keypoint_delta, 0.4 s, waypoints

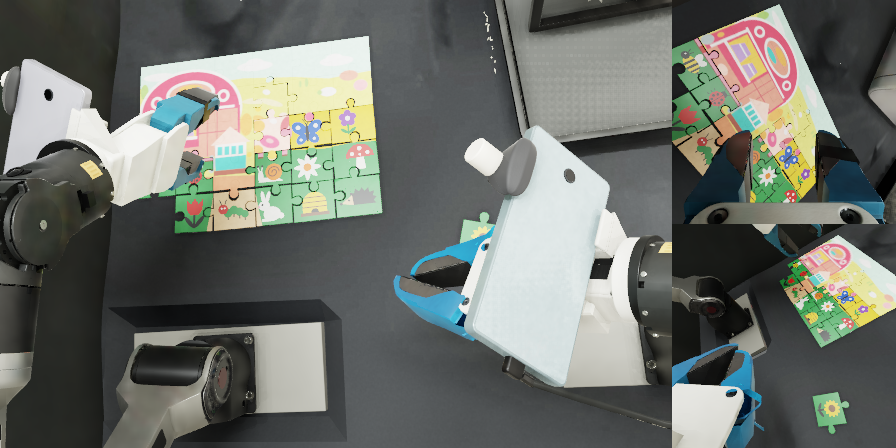R -11 518 59, -77 62 15, 38 26 89, 0. L -245 576 236, 4 84 54, 42 -50 76, 56. Camera 703, -16 96 21, 99 16 0

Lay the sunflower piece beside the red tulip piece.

R563596488477464491475470490 L638522509528533455547511426
